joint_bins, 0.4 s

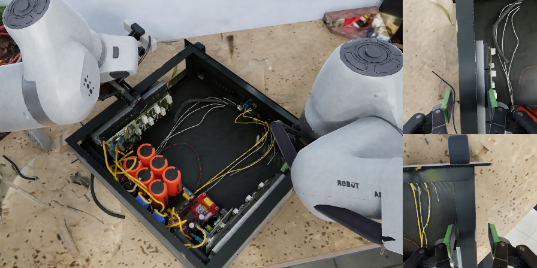R joints 4 1 11 -145 0 146 71, 444 -208 108, 0 0 -100, -81 -58 0, 54. L joints -3 34 -16 -103 -7 150 45, 682 91 106, 19 -27 -94, -81 -59 0, 53. Camera 204 30 771, 48 -9 -87, -19 -98 0

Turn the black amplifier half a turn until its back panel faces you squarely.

128 128 128 128 128 128 128 157 128 128 128 128 128 128 128 157
